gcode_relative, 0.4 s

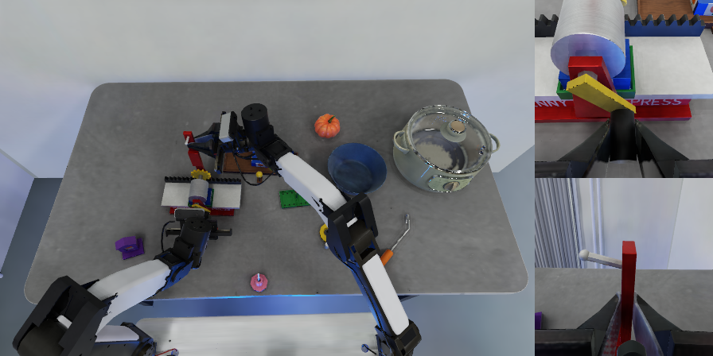R 465 180 227, 5 99 -14, 100 -5 0, 8. L 332 167 52, 77 -6 -64, -6 -100 2, 18. Camera -2 3 914, 47 -1 -88, -3 -100 0

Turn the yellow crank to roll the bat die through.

T1 G91 G1 X0.0 Y0.0 Z0.0 A0.0 B0.0 C0.0 S3.2
T2 G91 G1 X0.9 Y19.9 Z-5.0 A0.1 B0.0 C0.0 S14.0
